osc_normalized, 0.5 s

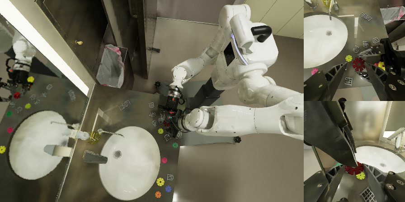R 375 258 83, 34 91 -23, 94 -35 -1, 37. L 373 268 110, 39 -17 -91, -36 -93 2, 50. Camera 479 437 1071, -3 -31 -95, -100 10 0

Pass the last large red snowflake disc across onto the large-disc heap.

[-0.177, -0.366, -0.092, -0.241, 0.067, 0.111, 0.27, 0.067, 0.304, -0.036, 0.000, 0.000, 0.000, -0.17]
